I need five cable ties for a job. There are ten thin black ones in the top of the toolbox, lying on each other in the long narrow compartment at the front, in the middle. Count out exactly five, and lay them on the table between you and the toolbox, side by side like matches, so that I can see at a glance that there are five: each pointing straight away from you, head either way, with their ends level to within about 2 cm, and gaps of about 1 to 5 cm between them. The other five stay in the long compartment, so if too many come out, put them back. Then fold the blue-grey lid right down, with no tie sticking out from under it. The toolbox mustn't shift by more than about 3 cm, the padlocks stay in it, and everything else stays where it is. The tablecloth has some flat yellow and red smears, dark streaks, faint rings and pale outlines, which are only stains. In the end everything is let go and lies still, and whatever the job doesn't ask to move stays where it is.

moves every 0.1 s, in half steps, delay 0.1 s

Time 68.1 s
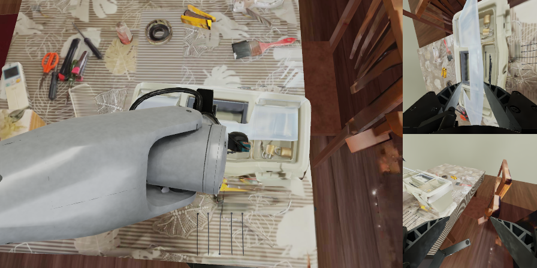C571 R598652272471556577593498537078e589626151 L489652304507588547487547413041e423556246

L494518489508500501500
L493524481506500501500
L497524481506500499500
L497524481e524486492
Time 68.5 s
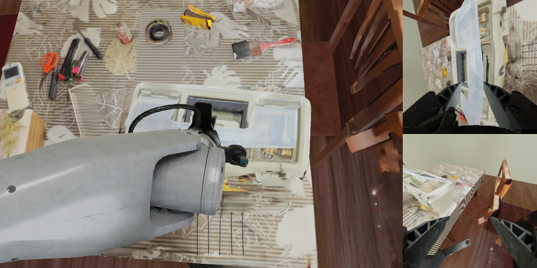C571 R598652272471556577593498537078e589626151 L488656301508585552488552416041e426554245

L497526483504500501500e532482491
L492524490508500501500
L494528487506500501500
L497530485504500501500
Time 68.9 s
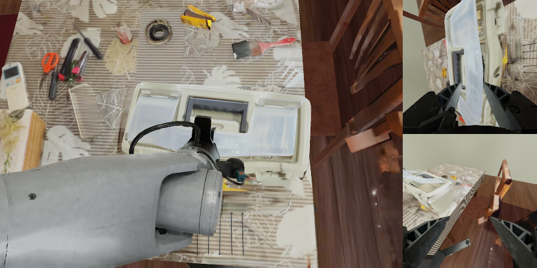C571 R598652272471556577593498537078e589626151 L488660298508583555488556418041e430552245

L499530486504502501500e525500510
L498528489e524500512
L497528493
L497518485498500500500
